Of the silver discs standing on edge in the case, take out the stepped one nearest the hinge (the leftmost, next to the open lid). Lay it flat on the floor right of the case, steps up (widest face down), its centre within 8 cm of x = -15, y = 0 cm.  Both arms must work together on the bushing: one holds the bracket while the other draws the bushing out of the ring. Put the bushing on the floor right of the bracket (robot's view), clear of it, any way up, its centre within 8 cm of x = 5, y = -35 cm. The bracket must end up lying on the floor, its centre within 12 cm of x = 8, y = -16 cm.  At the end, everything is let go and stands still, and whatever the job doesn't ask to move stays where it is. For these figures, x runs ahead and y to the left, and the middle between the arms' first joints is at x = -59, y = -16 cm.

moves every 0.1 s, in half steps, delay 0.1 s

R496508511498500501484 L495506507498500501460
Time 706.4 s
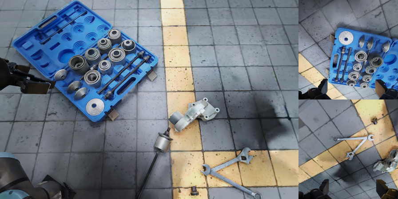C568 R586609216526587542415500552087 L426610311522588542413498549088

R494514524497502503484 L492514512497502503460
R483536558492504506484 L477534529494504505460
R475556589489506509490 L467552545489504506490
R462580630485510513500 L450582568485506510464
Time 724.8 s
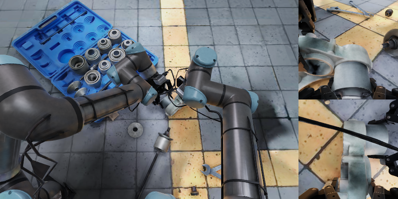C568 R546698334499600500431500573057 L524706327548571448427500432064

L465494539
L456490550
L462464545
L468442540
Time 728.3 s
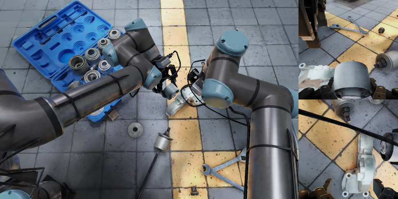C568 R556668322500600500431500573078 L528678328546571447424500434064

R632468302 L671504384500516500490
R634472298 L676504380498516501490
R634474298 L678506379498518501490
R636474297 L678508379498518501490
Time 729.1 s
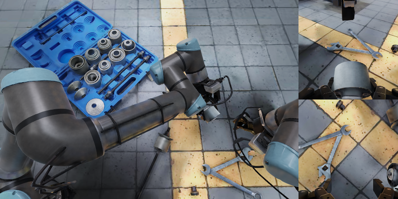C568 R590659275500600500431500573078 L568679301539571441416500445064

R614480327 L575630446498506501490
R588484362 L546644465
R565488394 L526646478
R542494431 L513624487
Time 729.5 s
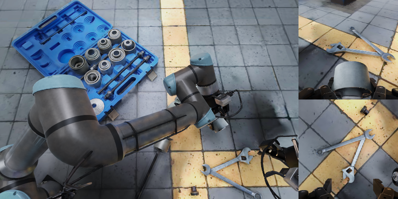C568 R605656253500600501431500573078 L579694294537571440415500448064

R522498458 L505602491
R512502477 L502576493
R504504486 L501556494
R501504492 L499538496500500500522
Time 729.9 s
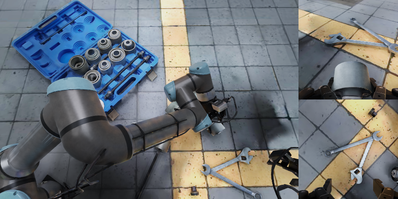C568 R608655248500600501431500573078 L579704294537571440415500448064

R499504496 L499528496500500500522
R497504497 L499520496500500500522
R497504497 L499514496498502501522
R497506497 L499512496498502501521
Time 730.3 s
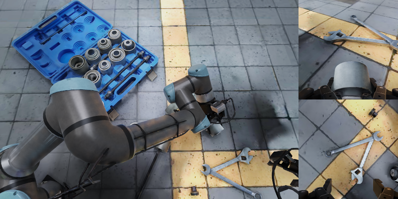C568 R608655248500600501431500573078 L579706294537571440415501448081

R499504498 L499512496
R499506498 L499508496
R499504498 L499508496
R499504498 L499508496
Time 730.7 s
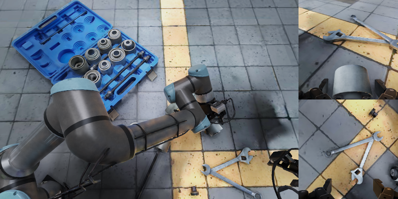C568 R608655248500600501431500573078 L579707293537571439414500449085

R499504498 L500508497
R499504498 L500508497
R499504498 L500508497
R499504498 L500506497
L500506497
L500504497
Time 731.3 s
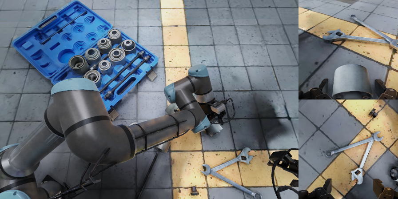C568 R608655247500600500431500573078 L579707293536570439414500449085

L500504497
hold
hold
L497492503
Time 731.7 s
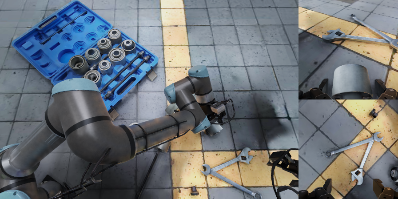C568 R608656247500600500431500573078 L579708293536570439414500449085

L497484505
L492464515
L488442523
L481408537
L475384544
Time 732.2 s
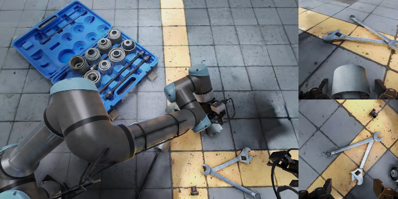C568 R608656247500600500431500573078 L579705294536570439414499449085

L470366551
L468356555
L470364551
L473376549
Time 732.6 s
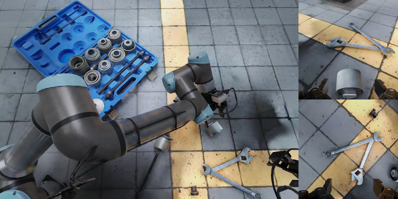C568 R608656247500600500431500573078 L575689300536570439414499449085

L478402539
L483424530
L488448520
L492466512
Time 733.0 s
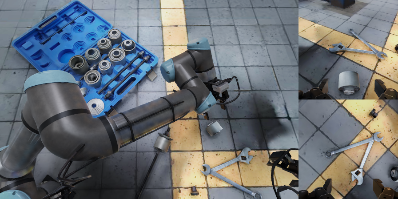C568 R608656247500600500431500573078 L573680304536570439414499449085

L495478509
L497484505
L498488504
L498490504
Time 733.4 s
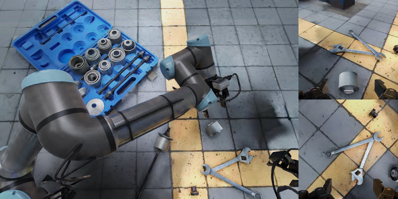C568 R608656247500600500431500573078 L572678305536570439414499449085

L498490504
L498490504
L498492504
L500494503
L498496501
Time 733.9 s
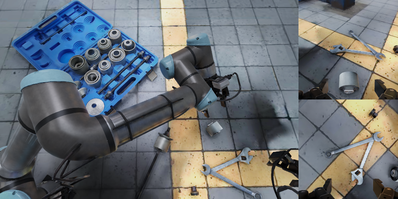C568 R608656247500600500431500573078 L572677305536570439414500449085

hold
hold
hold
hold
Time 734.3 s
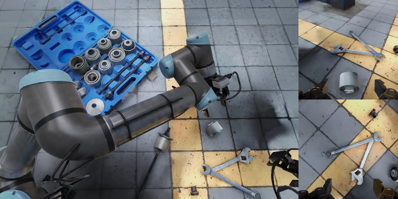C568 R608656247500600500431500573078 L572676305536570439414500449085

L502504499
L502504499
hold
hold
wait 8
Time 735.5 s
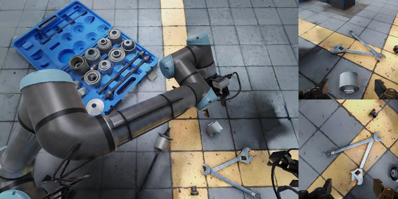C568 R608656247500600500431500573078 L572676305536570439414500449085

hold
hold
hold
hold
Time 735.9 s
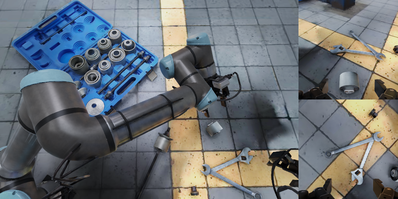C568 R608656247500600500431500573078 L572676305536570439414500449085

done
